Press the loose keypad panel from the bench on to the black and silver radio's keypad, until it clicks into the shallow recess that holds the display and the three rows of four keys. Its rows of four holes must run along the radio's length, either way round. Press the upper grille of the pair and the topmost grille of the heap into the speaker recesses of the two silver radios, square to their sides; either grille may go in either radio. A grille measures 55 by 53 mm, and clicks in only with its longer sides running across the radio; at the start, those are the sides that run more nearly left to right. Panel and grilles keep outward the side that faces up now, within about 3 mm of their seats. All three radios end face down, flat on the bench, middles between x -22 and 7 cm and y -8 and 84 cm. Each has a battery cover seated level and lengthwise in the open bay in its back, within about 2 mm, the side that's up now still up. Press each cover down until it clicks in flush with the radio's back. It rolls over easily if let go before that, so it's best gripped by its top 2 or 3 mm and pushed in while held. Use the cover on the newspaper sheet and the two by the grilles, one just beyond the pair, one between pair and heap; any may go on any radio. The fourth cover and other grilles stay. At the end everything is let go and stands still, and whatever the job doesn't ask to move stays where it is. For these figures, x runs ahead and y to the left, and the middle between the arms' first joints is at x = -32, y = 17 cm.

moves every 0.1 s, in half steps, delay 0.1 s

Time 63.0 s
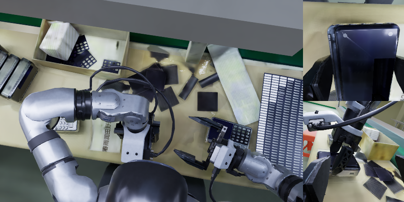C580 R519698270409500542541478588079e584670226 L495724266502597475401505511070e448670278

L501512504507502503490
L500514502
L501512504507500503490
L503512504507502503490
L501514504505502503490
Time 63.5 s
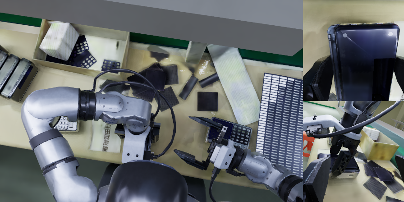C580 R519698270409500542541478588079e584670226 L495726267499598479401501513070e450669279

L501514504505502503490
L501514506505502503490
L503512506507500503490e513494506
L501508506e511492504
L501506506
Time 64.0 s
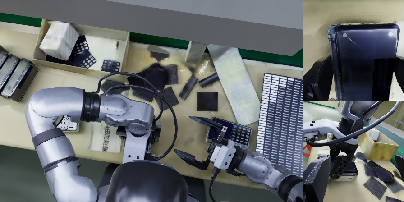C580 R519698270409500543541478588079e584670226 L495728266496598481401499515070e452669279

L500504502
L501502504
L501502504
L501502504
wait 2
L500502502500500500514
L500502500500500500510
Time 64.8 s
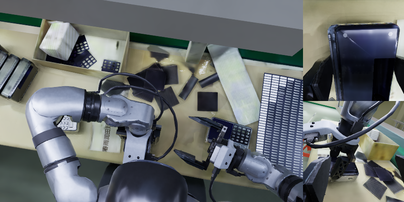C580 R519698270409500543541478588079e584670226 L495729267496598482401499515071e452668279

L502500500500500500508
hold
hold
hold
L500468500
L500436500
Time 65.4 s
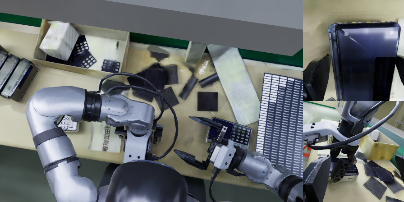C580 R519698270409500543541478588079e584670226 L495728267496598483401499515079e451668279

L470412513511492496500
L437412525523482494500
L447444520519486495500
L482476499508500497500
L501496494
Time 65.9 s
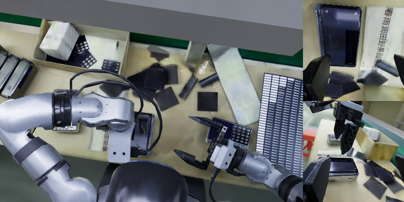C580 R519698270409500543541478588079e584670226 L487714272499600494400500505079e441659272

hold
hold
hold
L501500504e500498500
L499502516504498497500e497496496
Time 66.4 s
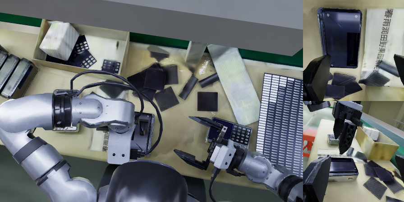C580 R519698270409500543541478588079e584670226 L487713271500600494400500507079e441658272

L494506536509498494500e493490493
L488510557515498491500e488486488
L476512571517500493500e485484484
L461514576517500495500e482484481
L442516575516502497500e482484477
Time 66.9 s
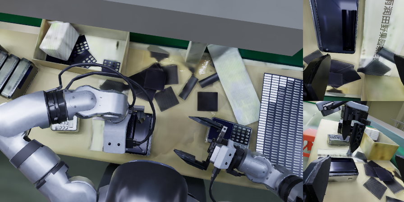C580 R519698270409500543541478588079e584670226 L485714281506600503400505507079e439656270

L423516569514502500500e479484473
L406518553507502503500e479486471
L393520535499500506500e479490471
L385520514494498509500e481492473
L384520496488496510500e481494473
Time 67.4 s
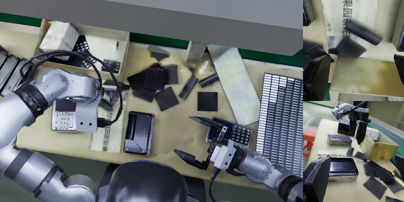C580 R519698270409500543541478588079e584670226 L468716294507599511401506508079e434652264

L393518482483494509500e484496476
L406516474481492507500e489500482
L426510472485494507500e491500485
L451508478489496504500e494500491
L473506486492498503500e497500496
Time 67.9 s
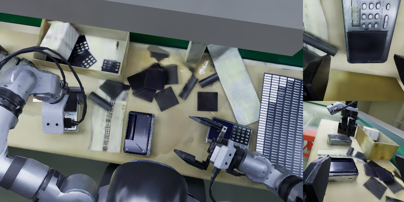C580 R519698270409500543541478588079e584670226 L449718290503600502400503504079e431652259

L487504494
L492502499
L494504499
L494504499
L494504499
